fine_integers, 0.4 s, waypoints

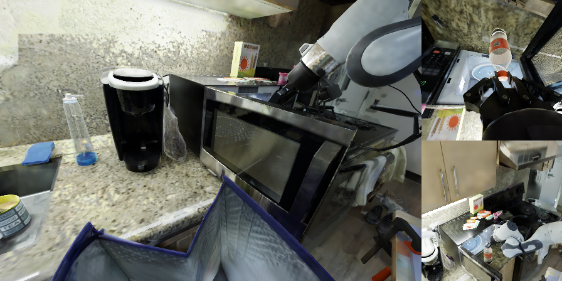R 595 10 225, 56 0 -83, -1 100 -1, 29. Camera 347 554 368, 61 -66 -44, -70 -71 8
59469,973,22467,-94,25490,-47,2908

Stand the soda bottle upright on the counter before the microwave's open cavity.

59708,1148,21155,-310,25299,52,0
